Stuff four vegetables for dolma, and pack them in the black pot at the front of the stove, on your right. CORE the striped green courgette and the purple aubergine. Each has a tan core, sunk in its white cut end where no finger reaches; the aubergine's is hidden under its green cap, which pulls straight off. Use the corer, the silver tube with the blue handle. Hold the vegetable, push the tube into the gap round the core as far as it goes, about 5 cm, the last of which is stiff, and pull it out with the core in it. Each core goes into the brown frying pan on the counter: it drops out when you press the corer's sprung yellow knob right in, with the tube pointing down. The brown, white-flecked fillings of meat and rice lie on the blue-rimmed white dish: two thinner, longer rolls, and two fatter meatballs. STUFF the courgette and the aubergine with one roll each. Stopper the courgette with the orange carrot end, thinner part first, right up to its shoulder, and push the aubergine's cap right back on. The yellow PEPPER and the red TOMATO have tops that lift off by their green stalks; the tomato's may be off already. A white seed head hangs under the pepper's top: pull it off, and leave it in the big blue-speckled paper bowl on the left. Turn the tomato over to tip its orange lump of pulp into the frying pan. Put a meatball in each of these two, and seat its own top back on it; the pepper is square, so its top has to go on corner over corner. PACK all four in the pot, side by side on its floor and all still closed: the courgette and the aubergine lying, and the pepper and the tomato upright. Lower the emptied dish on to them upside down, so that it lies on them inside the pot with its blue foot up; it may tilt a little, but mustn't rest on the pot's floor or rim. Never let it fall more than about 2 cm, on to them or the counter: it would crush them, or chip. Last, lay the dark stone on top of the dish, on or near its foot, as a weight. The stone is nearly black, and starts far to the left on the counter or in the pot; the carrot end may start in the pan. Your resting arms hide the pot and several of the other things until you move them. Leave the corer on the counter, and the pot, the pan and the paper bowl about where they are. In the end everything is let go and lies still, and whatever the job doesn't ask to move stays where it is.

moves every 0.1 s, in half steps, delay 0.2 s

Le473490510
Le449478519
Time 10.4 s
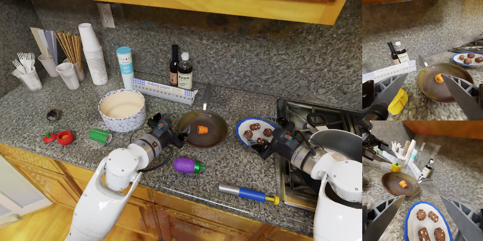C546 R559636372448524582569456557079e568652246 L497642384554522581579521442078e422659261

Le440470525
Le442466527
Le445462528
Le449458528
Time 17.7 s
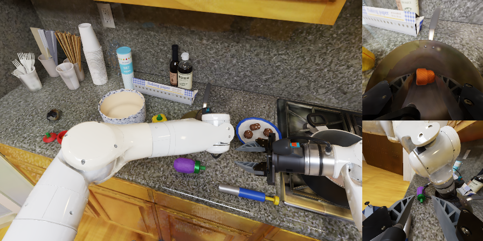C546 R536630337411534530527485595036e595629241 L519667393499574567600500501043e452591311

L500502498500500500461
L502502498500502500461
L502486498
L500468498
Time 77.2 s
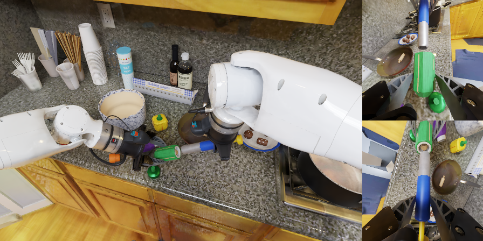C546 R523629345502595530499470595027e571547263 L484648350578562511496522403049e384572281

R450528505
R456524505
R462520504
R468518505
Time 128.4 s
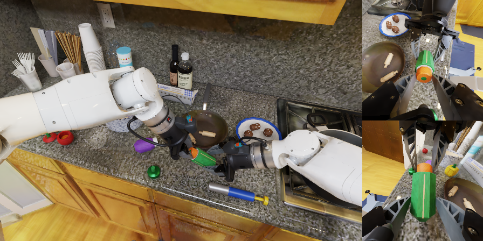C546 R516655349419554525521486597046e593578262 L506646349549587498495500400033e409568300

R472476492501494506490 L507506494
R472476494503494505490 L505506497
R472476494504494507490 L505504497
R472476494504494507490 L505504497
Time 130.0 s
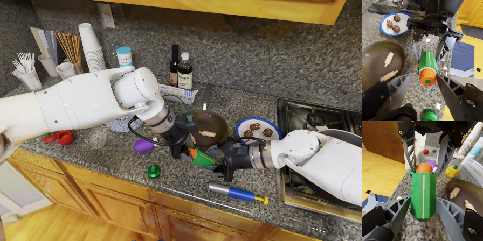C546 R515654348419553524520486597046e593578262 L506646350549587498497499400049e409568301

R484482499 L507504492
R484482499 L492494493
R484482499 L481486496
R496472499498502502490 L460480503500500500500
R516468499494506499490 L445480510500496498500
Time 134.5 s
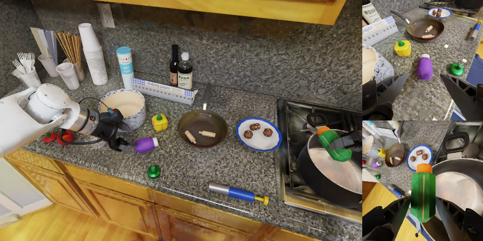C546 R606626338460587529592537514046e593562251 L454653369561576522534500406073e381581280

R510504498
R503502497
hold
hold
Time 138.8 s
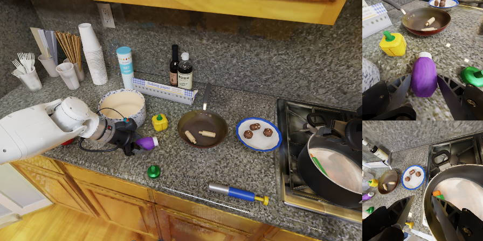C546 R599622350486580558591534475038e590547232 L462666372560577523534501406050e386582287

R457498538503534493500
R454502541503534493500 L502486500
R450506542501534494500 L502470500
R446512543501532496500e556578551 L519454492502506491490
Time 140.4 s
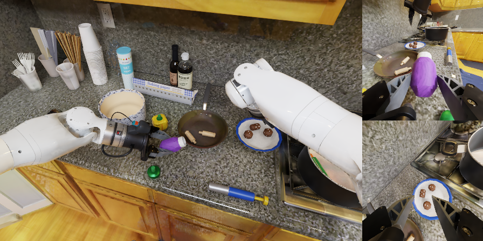C546 R571633382545577546537531412038e570567277 L491651359591541504504501400050e389587291

R479550517497510507500e474560530 L537498482503512485490
R483532508499506504500e492554518 L522502489502508491490
R488538503497504505500 L517502492501506494490
R493534506497504503500 L519498492502506491490
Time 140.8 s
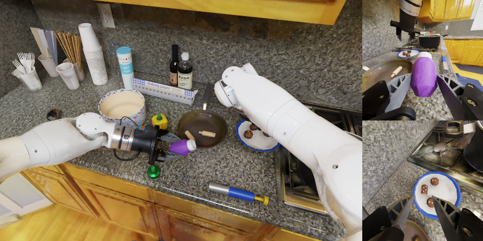C546 R567642386545579541528532409038e563576283 L499650355595530496495504400050e394590296

R493528508498504502500 L518500490502506491490
R493524508e492532508 L515502493501504494490
R497520505e497532507 L513500493501504496490
R498526500 L513498493501504496490
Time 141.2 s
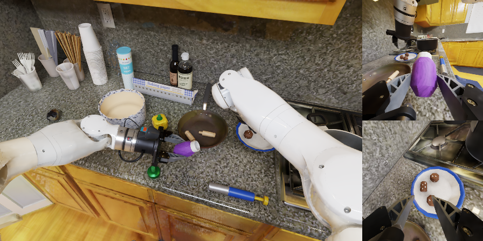C546 R566647388545580540525531408038e562581285 L502649354597525493491505401050e396592298

R502520502 L511500495501502496490
R503518503 L509502494499502496490
R501518504 L509500496499502496490
R500512502 L505500497
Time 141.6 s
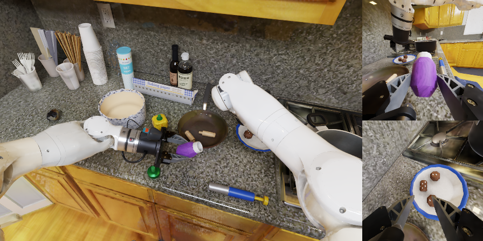C546 R566650388544581539525531408038e562585286 L504649353597522491489506401050e397593298

R502506500 L503502497
hold
hold
hold
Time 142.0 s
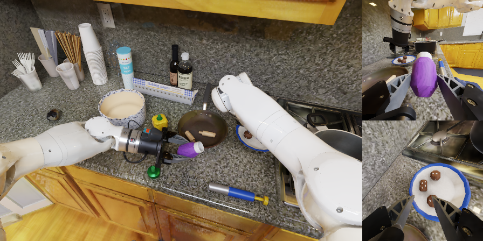C546 R566651388544581539525531408038e561585286 L505649353597521490489506401050e398593299

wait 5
R505512505499500504500
R512522510498496509500
R521536514498496511500
R529546518500498510500
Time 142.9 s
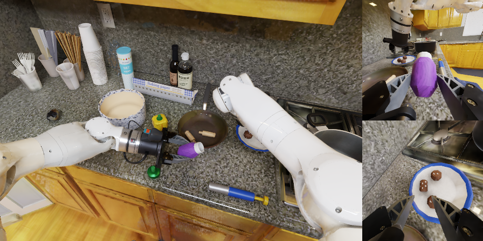C546 R567653389542581539526531408038e561587286 L505649352597521490489506401050e398594299

R524546515499500506500
R517538511e483536508
R506526511e481530506
R501526506
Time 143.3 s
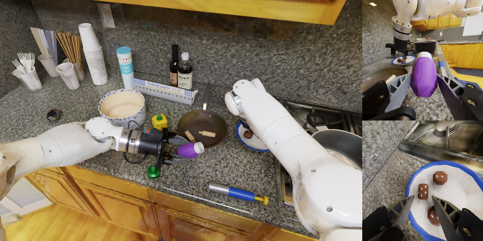C546 R573661394538583541527532409038e561592286 L505649352597521490489506401050e398594299

R501514504498500500462
R498504500500500500462
R498500500500500500475
R500500500500500500475
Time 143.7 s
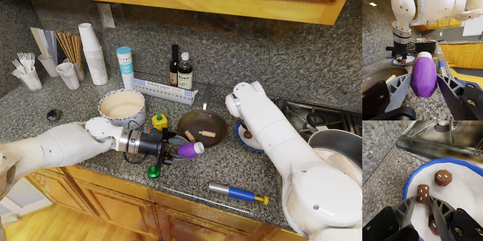C546 R573664394538584540526532409026e559595287 L505649352597521490489506401050e398594299

R500500500500500500475
R500482500
R500464500
R495448497499492496490
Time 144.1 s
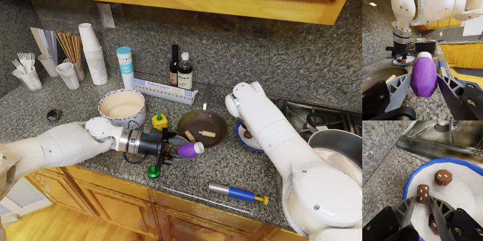C546 R573664394538584539526531409026e559594287 L505649352597521490489506401050e398594299

R488442492496482491490
R485456487493474485490
R484472483492470481490
R483482479491468479490
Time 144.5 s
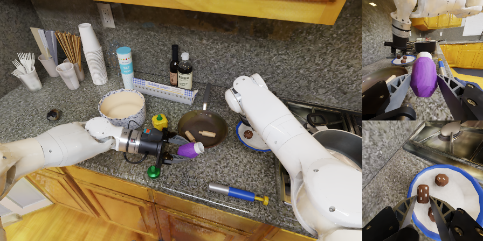C546 R571656392538583541536527411026e562590286 L505649352597521490489506401050e398594299

R486482481491468479490
R486480481489468480490
R485480479489468480490
R484480481492468481490
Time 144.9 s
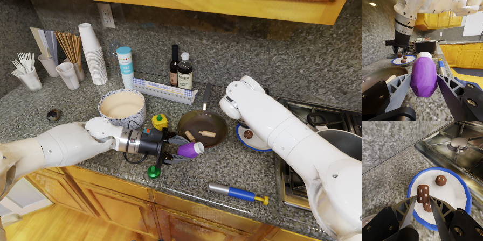C546 R566653388539581544562513422026e569586283 L505649352597521490489506401050e398594299

R486480481492468481490
R486480481491468479490
R484480481491468479490
R482480481492468481490
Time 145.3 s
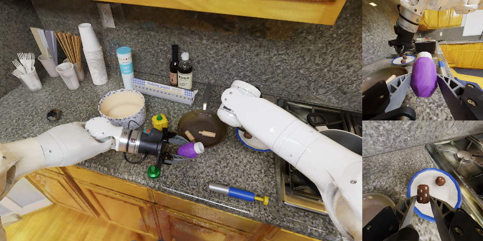C546 R563650383539579548579497439026e573583280 L505649352597521490489506401050e398594299

R482480481492468481490
R484480481492468481490e509464484
R484482481492468481490e509462484
R486478481491468479490
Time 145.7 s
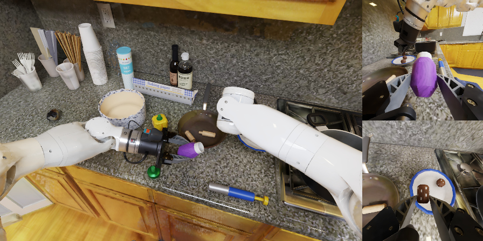C546 R558648379537577552590482461026e576578277 L505649352597521490489506401050e398594299

R484478483493468479490
R482480483491468479490
R482482481492468481490
R482480481492468481490
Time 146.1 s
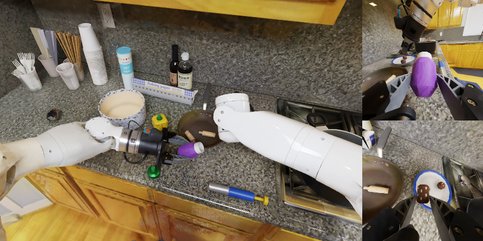C546 R555645375536576555593468482026e577573275 L505649352597521490489506401050e398594299

R484480481491468479490
R484480481492468481490
R484482481492468481490
R484482481492468481490
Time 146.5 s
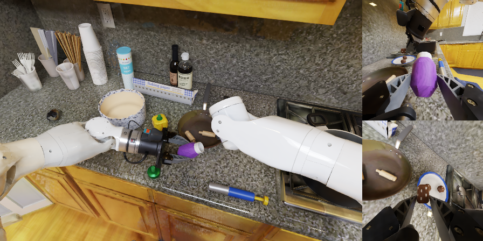C546 R551642371533575558589455508026e579570272 L505649352597521490489506401050e398594299

R482482481492468481490e496458480
R482480481492468481490e491452479
R486474483493468477490
R482476483493468479490
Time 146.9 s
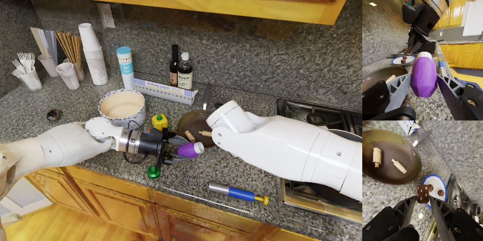C546 R546641367528575560578446532026e580565269 L505649352597521490489506401050e398594299

R482482481492468481490
R484480481492468481490e478438474
R486476483493468479490e474440473
R484472485493468477490
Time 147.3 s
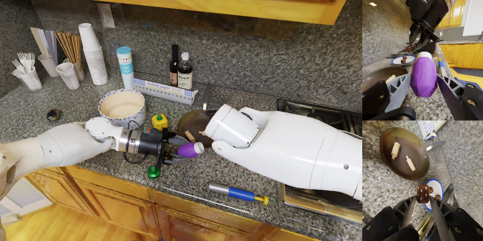C546 R542638363523576561559439553026e579558265 L505649352597521490489506401050e398594299

R484476483493468479490
R484480481493468479490
R484482481491468479490e452436466
R484478481491468479490e441432464
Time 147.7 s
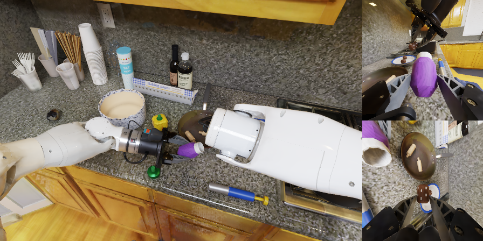C546 R537635358519577561532437571026e573547260 L505649352597521490489506401050e398594299

R492470483494470475490
R488474484495470477490
R484480483493468479490
R486480483491468479490
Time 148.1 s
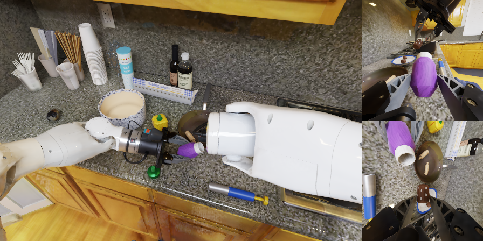C546 R533632354516579560508439579026e566538254 L505649352597521490489506401050e398594299

R488480484494470481490
R485486489497478484490
R484494491495484489490
R489496496498492492490
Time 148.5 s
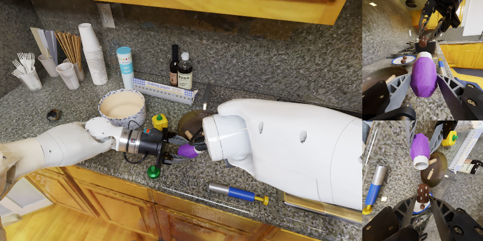C546 R529630350513580558482445581026e561534250 L505649352597521490489506401050e398594299

R493496506
R487500507502498500490
R485504505
R486506503
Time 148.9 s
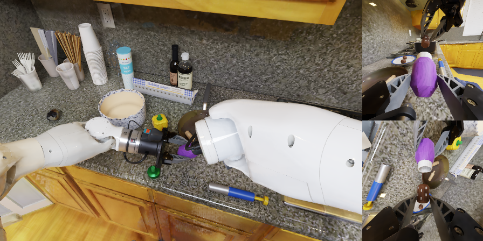C546 R527630349514581557475447581026e558533250 L505649352597521490489506401050e398594299

R487506505
R485506505
R489504505
R493500504
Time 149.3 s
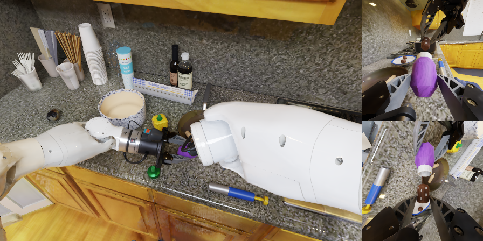C546 R525632350513581557474447581026e558533252 L505649352597521490489506401050e398594299

R498496502
R498496502
R498496502
R499496504
R499496504
R498496502
R498496502
R498496502
R498496502
R498496502
R498496502
R498498502
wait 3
R491506504
R481512506500498498490
R474520504
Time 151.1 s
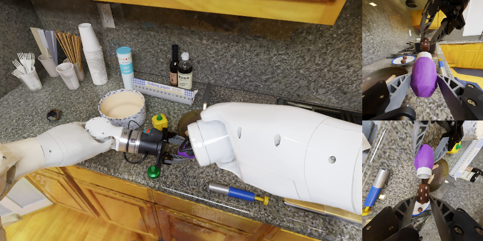C546 R524632350513581558474446580026e557533253 L505649352597521490489506401050e398594299

R476522503
R478522503
R478520503
R482518500
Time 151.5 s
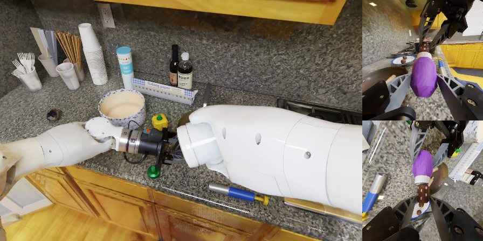C546 R519635352513580558473447580026e553535256 L505649352597521490489506401050e398594299

R482514502
R490508500500500500514
R494504499500500500511
R496502499500500500508
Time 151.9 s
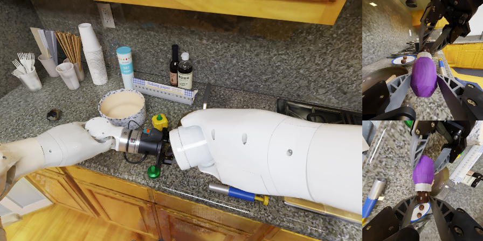C546 R516638352513581558473447580027e552536259 L505649353597521491489506401050e398594299

hold
hold
hold
R509492496
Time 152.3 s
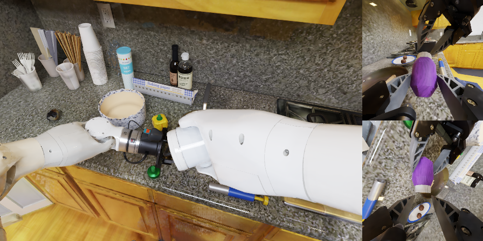C546 R516638352514580558473447580036e551536259 L505649353597521490489506401050e398594299

R519480492
R536460486
R545450482
R538456488
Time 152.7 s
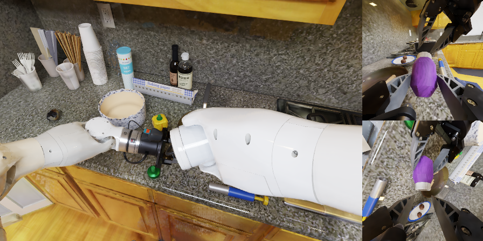C546 R518635350513581557473447581036e554534256 L505649352597521490489506401050e398594299

R527470492e525496476
R515488495e518502490
R503498497
hold
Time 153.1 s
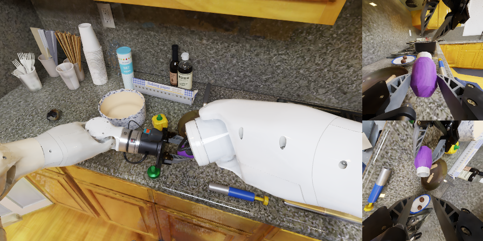C546 R524628348513580558474446580036e558532250 L505649352597521490489506401050e398594299

hold
hold
R507502496498504502538 L504500501498496500490
R516502497497508507538 L508500500496490501490
R531506493495516515523 L515502501491478504490
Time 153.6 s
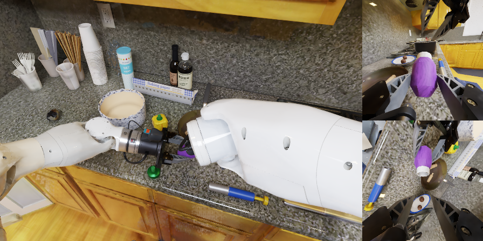C546 R524628348514580558475446581050e559533250 L506649352597521491490506401050e397593298

R547508490494526520505 L520504500485470507490
R555508490493530524500 L527502492485470505490
R553508490493528526500 L527502492485468505490
R556508492493530524500 L527502490485468505490
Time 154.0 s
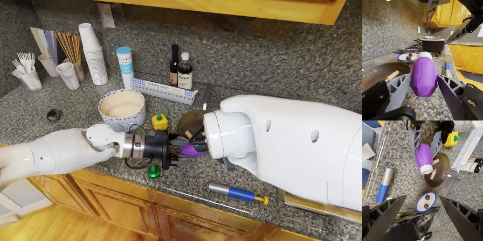C546 R530629346512584553491447585073e565534248 L509650354597524507507498400050e393591295

R555508490493530524500 L528500490485468505490
R555508490493530524500e554528484 L529502492485468505490
R555508488493530526500e551530483 L529502492485468505490
R551510489493530526500 L529500492485468505490
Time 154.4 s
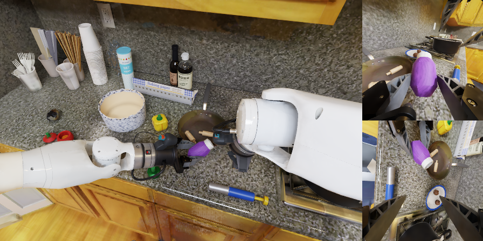C546 R541631344508588547517452586073e574538245 L514651353591531528533488406050e390589292

R555508490493530524500 L531496491485468505490
R553508490493528526500 L531498491485468505490
R555508488493530526500 L531498491487470505490
R555510490491530524500 L531498493485470505490
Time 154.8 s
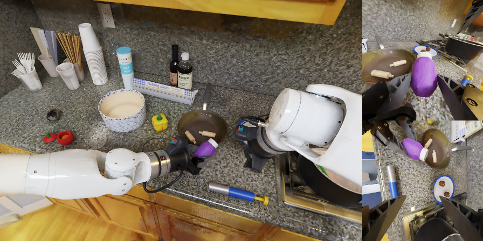C546 R551632342501591542542461582073e583543241 L519652353580539546556479420050e393588295

R553508490491530524500 L532500495485468505490
R555510490493530524500 L532498495487468505490
R553510489493530526500 L531500493485468505490
R555510488493530526500e518514480 L530498498487468505490
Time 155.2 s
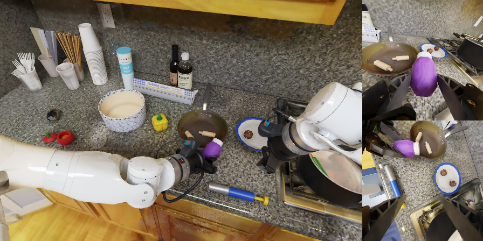C546 R561634339493592538564475573073e589548237 L525653352564549559575474439050e405586303

R555508490493530524500e512510481 L529496504487466505490
R551502491494526520500 L528500504485466505490
R541502493496522519500 L529498504487466505490
R528502496497516513500 L528498504487464505490
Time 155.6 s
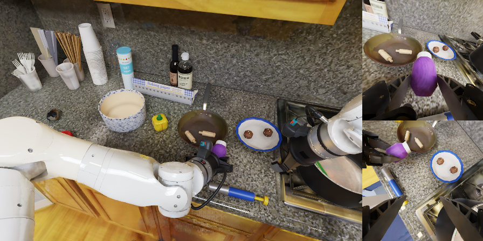C546 R573636337484592535582493557073e594552234 L531654351544560567590473466050e425585310

R520502498498510509500e495492497 L527498502485466505490
R508502498499504504500e488484501 L526498505487466505490
R510500498 L524500507487466505490
R502496502 L522514506489472505490
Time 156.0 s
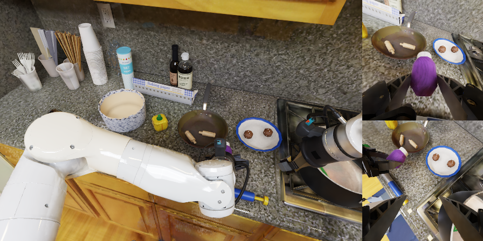C546 R576636336479591535586500551073e595553232 L536655350526568568596475489050e441585312

L514522507492478502490e561482487
Re486484501 L503532505494488501490e535476490
Re484480503 L495520515
R506498499 L492520510
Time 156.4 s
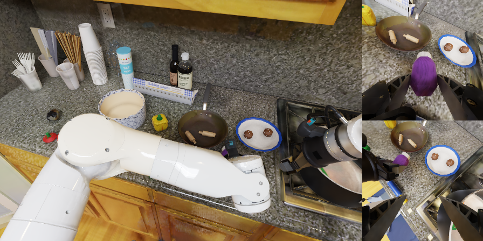C546 R576636336479591535586500550073e594551232 L540659349513575565597476508050e455584310

L497518505
L499518504e511488495
L497512505e511482494
Re488488503 L494506510
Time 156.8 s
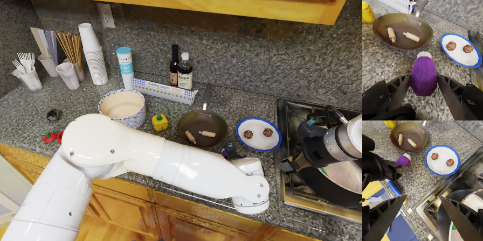C546 R577636336480591535586500550073e592549233 L540663350512575565597477508050e457583310

Re488486503 L495510507
L497514505
L497510505
L497504505
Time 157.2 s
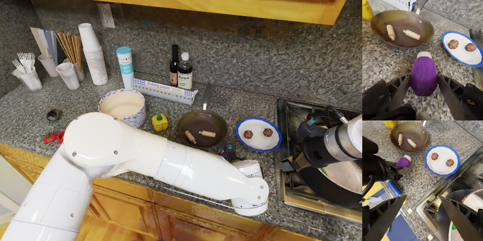C546 R577636336480591535586499550073e591548233 L540665350512575566597477508050e458582309

L497500505
L497500505
L497500505
L497500505
L499500504
L499500504
hold
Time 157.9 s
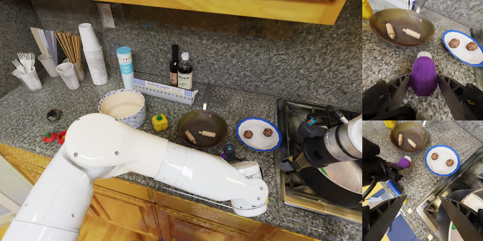C546 R577636336480591535586500550073e591548233 L540666350512574566597477508050e458582309

hold
L498502500500500500518
L500502500500500500518
L500500500500500500515
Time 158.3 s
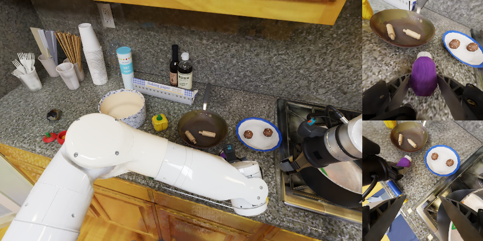C546 R577636336480591535586500550073e591548233 L540665351512574566597477508052e458582309

hold
hold
hold
hold
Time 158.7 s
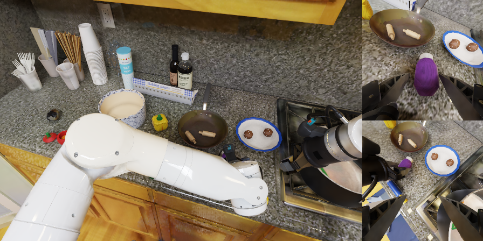C546 R577636336480591535586500550073e591548233 L540665351512574566597477508067e458582309

L497486495
L497470488
L489448480500504502500
L482436475500508502500
L488454482500506500500
L471476490497516505500
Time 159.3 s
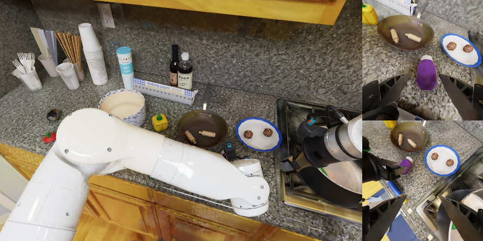C546 R577636336480591535586500550073e591548233 L538659348512574566597478507067e455578309

Re490490502 L447488491494528511500
Re490490502 L436488496494532510500
L437492491494534510500
L431496494494532511500
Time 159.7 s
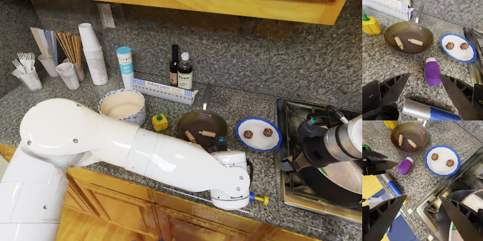C546 R577636336480591535586500550073e590547233 L530654347518577561598483493067e443574309

L434496496494534511500
L434496496494534511500
L432494496494532511500
R484504503500506500500 L432494496494532511500
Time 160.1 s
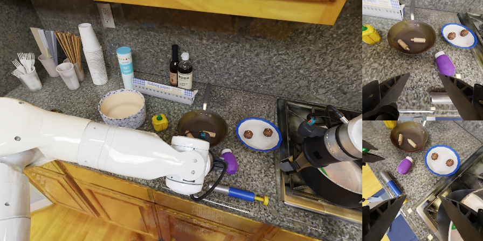C546 R577636336480591535586500550073e589547234 L516653346526581552595490469067e422571307

R469508509498510498500 L432494496494532511500
R445514510496514499500e476484524 L434494496494532511500
R433522513494518499500 L434494498494532511500
R430526509493518497500 L432494498494532511500
